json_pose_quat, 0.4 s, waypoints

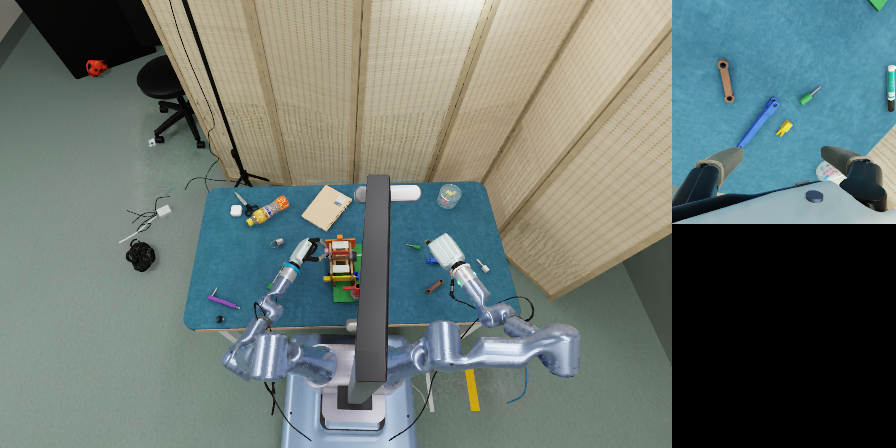R 367 -303 270, 33 -4 -94, 80 55 25, 65, tips -5 55 135, -4 138 143, -12 86 85, -30 86 81, -49 91 78. L 430 93 161, 5 -96 -29, 99 1 11, 14, tips -8 76 133, -6 116 140, 5 86 85, 23 87 81, 41 93 78. Camera -154 43 1403, 49 1 -87, -1 -100 -1
{"right": {"position": [0.367, -0.303, 0.270], "rotation": [0.155, 0.471, 0.866, 0.063], "gripper": 0.065, "thumb": [-0.005, 0.055, 0.135], "index": [-0.004, 0.138, 0.143], "middle": [-0.012, 0.086, 0.085], "ring": [-0.030, 0.086, 0.081], "little": [-0.049, 0.091, 0.078]}, "left": {"position": [0.430, 0.093, 0.161], "rotation": [0.454, 0.588, 0.548, -0.385], "gripper": 0.014, "thumb": [-0.008, 0.076, 0.133], "index": [-0.006, 0.116, 0.140], "middle": [0.005, 0.086, 0.085], "ring": [0.023, 0.087, 0.081], "little": [0.041, 0.093, 0.078]}}

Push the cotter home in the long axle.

{"right": {"gripper": 0.070, "thumb": [-0.006, 0.055, 0.135]}, "left": {"position": [0.429, 0.093, 0.160], "rotation": [0.455, 0.584, 0.547, -0.391], "gripper": 0.000, "thumb": [-0.008, 0.075, 0.133]}}
